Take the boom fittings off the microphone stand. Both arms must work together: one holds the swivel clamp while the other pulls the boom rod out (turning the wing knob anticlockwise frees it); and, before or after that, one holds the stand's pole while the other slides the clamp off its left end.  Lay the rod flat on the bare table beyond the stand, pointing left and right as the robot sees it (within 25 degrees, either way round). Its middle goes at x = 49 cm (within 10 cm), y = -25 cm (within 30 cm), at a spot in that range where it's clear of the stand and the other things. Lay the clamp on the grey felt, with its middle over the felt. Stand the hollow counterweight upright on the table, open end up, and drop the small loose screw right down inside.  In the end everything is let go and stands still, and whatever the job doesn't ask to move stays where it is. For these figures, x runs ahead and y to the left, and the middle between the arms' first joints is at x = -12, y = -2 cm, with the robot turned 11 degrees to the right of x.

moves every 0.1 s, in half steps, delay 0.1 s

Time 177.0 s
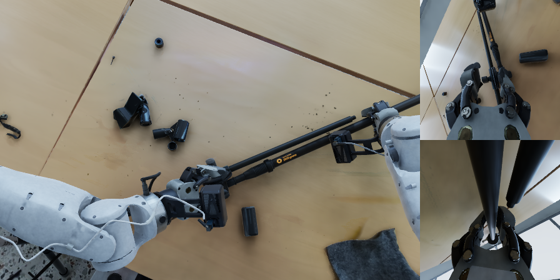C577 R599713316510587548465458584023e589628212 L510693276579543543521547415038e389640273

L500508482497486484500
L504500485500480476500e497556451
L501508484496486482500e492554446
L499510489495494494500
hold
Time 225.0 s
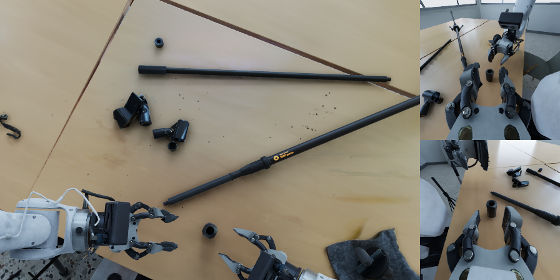C577 R510698246416521550551500586051e602623181 L488682251599511498498501400039e359630246

R503486501 L496494502
R500490500 L498496501
R498494501
R498494501
R498494501
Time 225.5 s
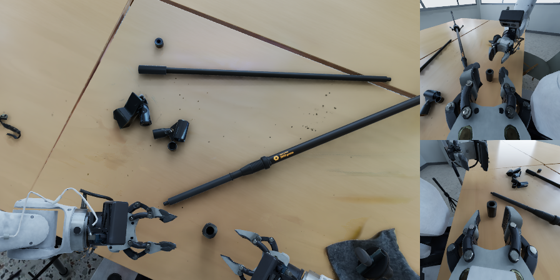C577 R511697246416521550552500586051e602622178 L487681251599510498498500400039e359630246

R498494501
R498496501
hold
hold
hold
hold
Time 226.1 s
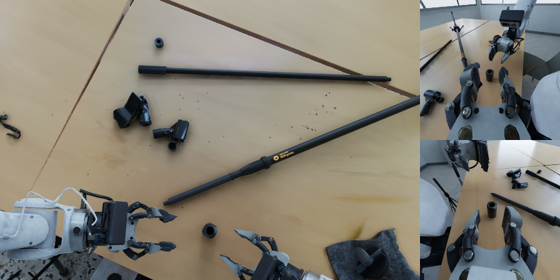C577 R511696246416521550551500586051e602622178 L487681251599510498498500400039e359630246

hold
hold
hold
hold
hold
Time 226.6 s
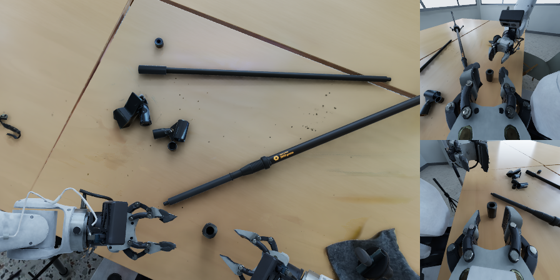C577 R511696246416521550551500586051e602622178 L487681251599510498498500400039e359630246

hold
hold
hold
hold
hold
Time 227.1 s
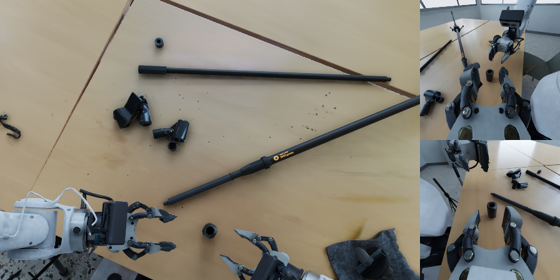C577 R511696246416521550551500586051e602622178 L487681251599510498498500400039e359630246

done
